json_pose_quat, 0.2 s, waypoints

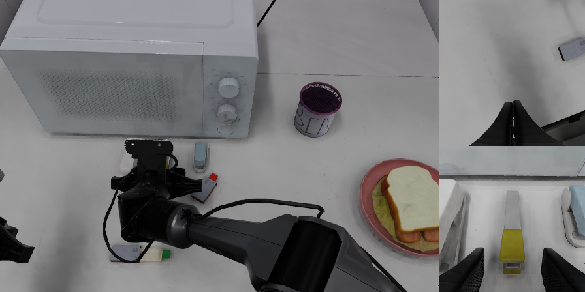R 387 107 42, 71 -1 -71, -2 -100 0, 47. L 204 301 177, 33 -11 -94, -33 -94 -1, 0. Camera 5 6 708, 56 -1 -83, 1 -100 2
{"right": {"position": [0.387, 0.107, 0.042], "rotation": [0.003, 0.924, -0.010, 0.383], "gripper": 0.047}, "left": {"position": [0.204, 0.301, 0.177], "rotation": [0.026, 0.971, -0.165, 0.174], "gripper": 0.000}}

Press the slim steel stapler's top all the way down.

{"right": {"position": [0.401, 0.107, 0.069], "rotation": [-0.005, 0.939, -0.006, 0.343], "gripper": 0.044}, "left": {"position": [0.200, 0.304, 0.176], "rotation": [0.028, 0.972, -0.161, 0.171]}}
